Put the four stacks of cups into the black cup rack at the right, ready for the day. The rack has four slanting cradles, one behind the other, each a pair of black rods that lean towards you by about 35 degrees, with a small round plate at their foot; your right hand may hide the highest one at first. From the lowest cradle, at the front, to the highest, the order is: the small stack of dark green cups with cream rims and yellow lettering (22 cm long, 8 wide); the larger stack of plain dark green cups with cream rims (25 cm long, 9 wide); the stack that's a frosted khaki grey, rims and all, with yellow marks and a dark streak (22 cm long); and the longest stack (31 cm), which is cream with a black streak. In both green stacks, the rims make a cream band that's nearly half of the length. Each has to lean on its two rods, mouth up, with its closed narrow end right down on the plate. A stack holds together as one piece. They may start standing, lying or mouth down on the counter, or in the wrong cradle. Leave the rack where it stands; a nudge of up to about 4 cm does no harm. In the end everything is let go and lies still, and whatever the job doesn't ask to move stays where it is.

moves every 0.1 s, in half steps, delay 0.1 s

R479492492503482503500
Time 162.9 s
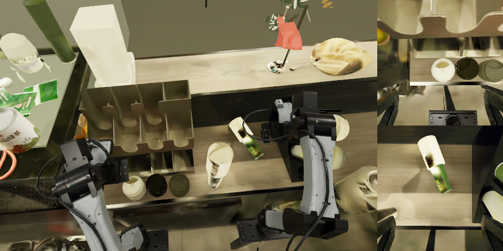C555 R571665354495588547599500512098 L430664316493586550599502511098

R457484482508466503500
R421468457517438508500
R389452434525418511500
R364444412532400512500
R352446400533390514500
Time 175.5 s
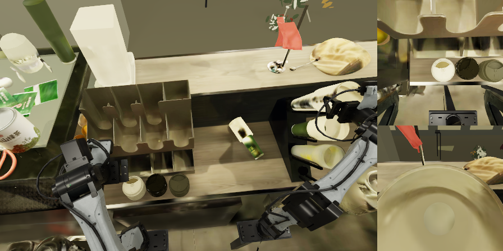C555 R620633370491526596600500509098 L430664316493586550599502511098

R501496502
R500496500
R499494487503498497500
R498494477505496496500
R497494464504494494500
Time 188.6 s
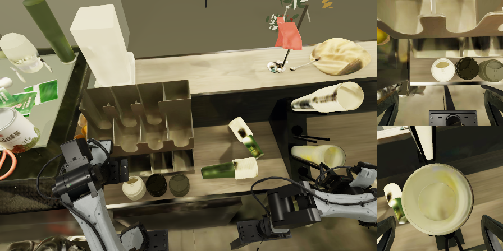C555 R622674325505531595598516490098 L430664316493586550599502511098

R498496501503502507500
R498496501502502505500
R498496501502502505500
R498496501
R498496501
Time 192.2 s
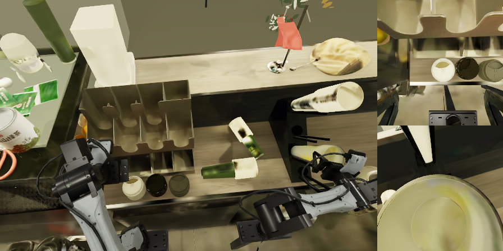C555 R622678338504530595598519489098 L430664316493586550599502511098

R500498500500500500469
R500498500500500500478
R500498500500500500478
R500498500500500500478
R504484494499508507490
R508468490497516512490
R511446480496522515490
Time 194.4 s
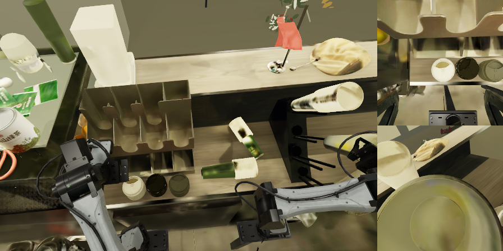C555 R626633323535531588585529456090 L430664316493586550599502511098

R474470540511468480490
R477474521509480485490
R481482511507486492490
R482482508506488493490
R482482508506488493490
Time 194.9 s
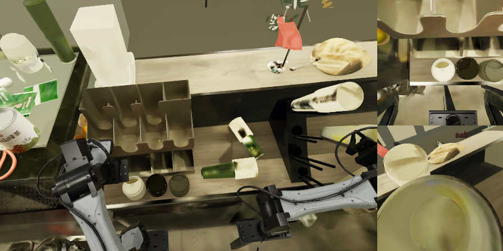C555 R625631328527526593591524467090 L430664316493586550599502511098

R482482508506488493490
R484484507506490495490
R489486505505494496490
R493490503
R496494502
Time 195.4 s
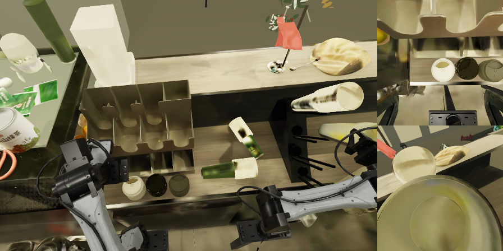C555 R623629329523523594593523472090 L430664316493586550599502511098

R497496499
R497496499
hold
hold
hold
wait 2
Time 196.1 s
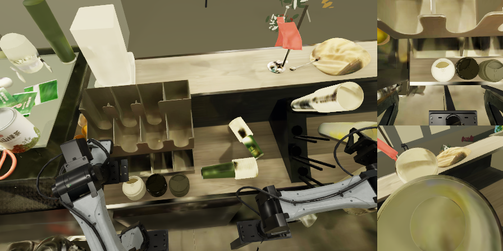C555 R622629329523523595593523472090 L430664316493586550599502511098

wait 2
R503514512496496495490
R505526526491490491490
R506554548486482489490
R513580562480480489490
R517594562479482492490
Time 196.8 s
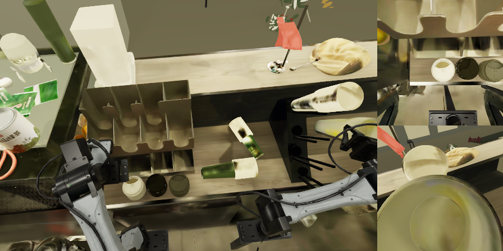C555 R620631335515524596597516481090 L430664316493586550599502511098

R521596556479488492490
R517586547483490492490
R513578543486492493490
R510574537489492494490
R511572534491492495490
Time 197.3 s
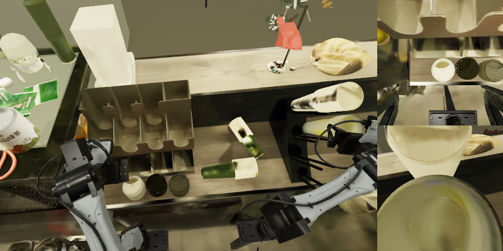C555 R620644347505531595599509492090 L430664316493586550599502511098

R512570532494494496490
R512570532494494496490
R509570529494494496490
R509568529494494496490
R509564525494494496490
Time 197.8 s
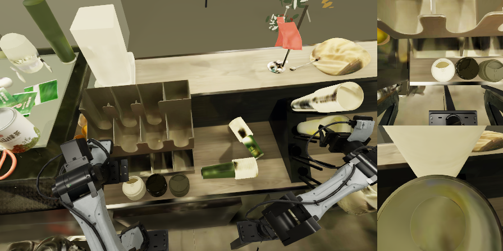C555 R619654353499530595600503500090 L430664316493586550599502511098

R509562525494494496490
R507558521494496496490
R508554518495496498490
R507542510494498501490
R509534505494500501490
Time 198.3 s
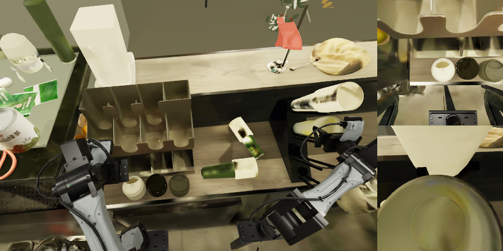C555 R619661358496531595600500505090 L430664316493586550599502511098

R505526502
R505526502
R505524502
R507526501
R507522501
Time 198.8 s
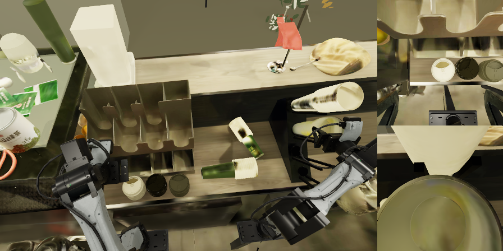C555 R620662358495531595600501505090 L430664316493586550599502511098

R504514500
R502506499
hold
hold
R502502499498502501514
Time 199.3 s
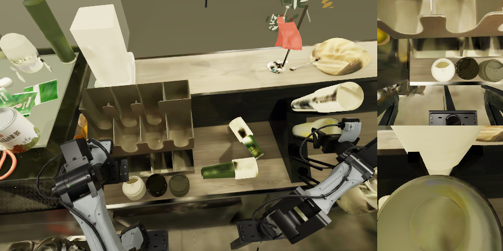C555 R620664358495533594600501505090 L430664316493586550599502511098

R502502499498502501510
R502502499500502500508
hold
hold
R499504498
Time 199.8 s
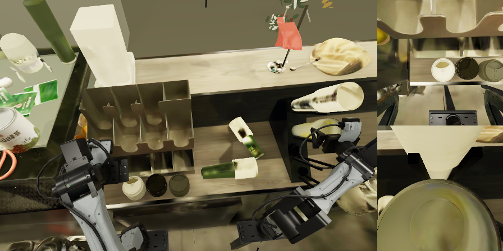C555 R620664358495532595600500505098 L430664316493586550599502511098

R502492490498506505500
R504478480499510507500
R502464471500514511500
R505448467501518508500
R510434460504522509500
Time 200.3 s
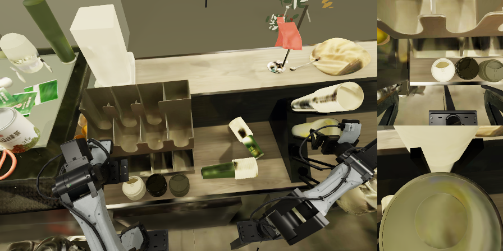C555 R619664356497535594600506501098 L430664316493586550599502511098

R515426456504524509500
R510420449500530504500
R505416447495534498500
R477424464485528482500
R457436482477520469500
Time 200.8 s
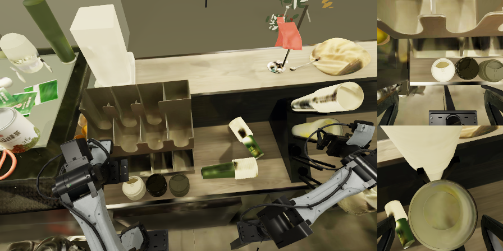C555 R618654348509538592598511486098 L430664316493586550599502511098

R416468518467496462500
R389492546460478456500
R388528564456468461500
R402552571452468467500
R424584579448474473500
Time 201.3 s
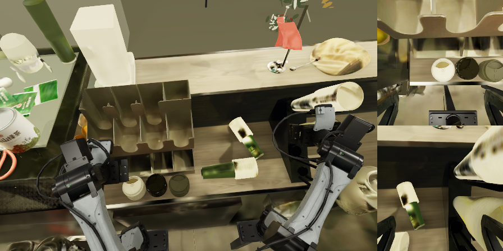C555 R592653355501557582599491506098 L430664316493586550599502511098

R433600585445478476500
R441614584447484476500
R445612587452488476500
R450616584456492476500
R455620584458496475500
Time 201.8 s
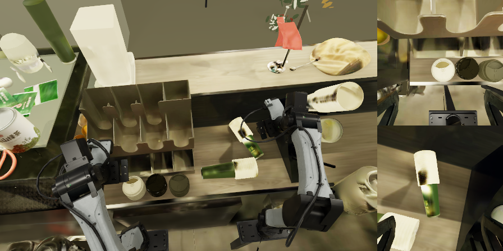C555 R572680372493585552593487534098 L430664316493586550599502511098

R461626584462498475500
R464628585467498475500
R475626575478500479500
R481620570486500484500
R496590550496502491500
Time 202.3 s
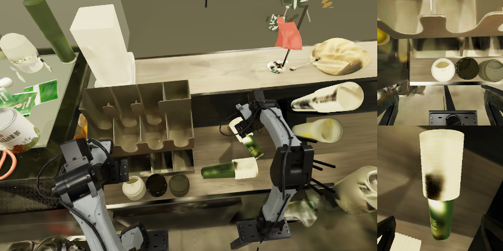C555 R561711387502597526588486545098 L430664316493586550599502511098

R506568537500504496500
R509538520501504497500
R508528503497504497500
R508522499497504497500
R509520500497504497500
